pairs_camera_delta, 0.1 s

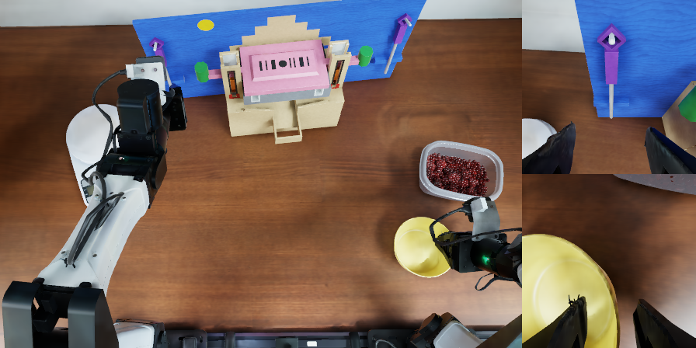R 371 135 857, -27 -7 96, 96 -3 27, 30. L -189 -153 800, -9 -63 77, 99 -11 3, 55. Camera 895, -1 -35 -94

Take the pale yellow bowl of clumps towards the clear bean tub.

R: position x=+4 y=-3 z=-7 rotation rx=+0.4 ry=+0.0 rz=-0.3 grip=+1 | L: rotation rx=+0.0 ry=+0.0 rz=+0.1 grip=+1
